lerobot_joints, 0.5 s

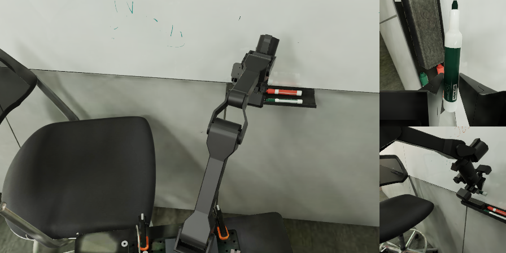R joints -28 131 118 -37 -5 -94, 538 -265 133, 61 -22 -76, 71 -28 65, 14. Camera -471 53 1068, 66 -6 -75, -8 -100 1
{"j1.pos": -27.5, "j2.pos": 130.9, "j3.pos": 117.6, "j4.pos": -36.6, "j5.pos": -4.9, "j6.pos": -94.3, "grip.pos": 16}

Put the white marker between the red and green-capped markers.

{"j1.pos": -36.2, "j2.pos": 138.9, "j3.pos": 123.6, "j4.pos": -27.7, "j5.pos": -4.4, "j6.pos": -121.6, "grip.pos": 0}
